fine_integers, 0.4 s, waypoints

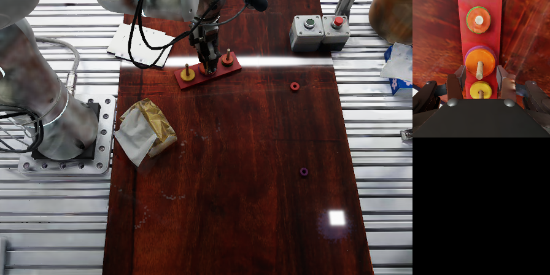R 352 189 48, 0 0 -100, 36 -93 0, 45. Camera 360 -353 847, -1 38 -93, 100 0 0
35225,18867,4796,-30839,-5810,-62,4462

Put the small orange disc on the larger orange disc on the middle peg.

41112,21512,4501,-30812,-5775,-88,4490
